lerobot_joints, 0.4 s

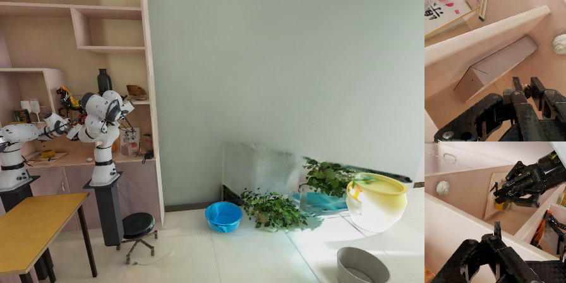R joints 19 -61 -38 -167 30 115 -26, 290 -196 349, 12 85 -51, -20 52 83, 55. L joints 13 -77 -87 -161 -103 143 -47, 330 -18 223, 65 -27 -71, -52 53 -67, 17. Camera -1484 -930 711, 95 -12 -29, -12 -99 0
{"right_j1.pos": 18.6, "right_j2.pos": -60.9, "right_j3.pos": -37.6, "right_j4.pos": -167.5, "right_j5.pos": 29.6, "right_j6.pos": 115.4, "right_j7.pos": -25.5, "right_grip.pos": 63, "left_j1.pos": 13.3, "left_j2.pos": -77.2, "left_j3.pos": -86.5, "left_j4.pos": -161.5, "left_j5.pos": -102.5, "left_j6.pos": 143.1, "left_j7.pos": -47.1, "left_grip.pos": 19}

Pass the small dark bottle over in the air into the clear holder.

{"right_j1.pos": 30.7, "right_j2.pos": -52.0, "right_j3.pos": -42.2, "right_j4.pos": -166.2, "right_j5.pos": 40.0, "right_j6.pos": 114.0, "right_j7.pos": -28.1, "right_grip.pos": 51, "left_j1.pos": 5.7, "left_j2.pos": -76.6, "left_j3.pos": -70.5, "left_j4.pos": -163.3, "left_j5.pos": -84.7, "left_j6.pos": 135.0, "left_j7.pos": -36.3, "left_grip.pos": 0}
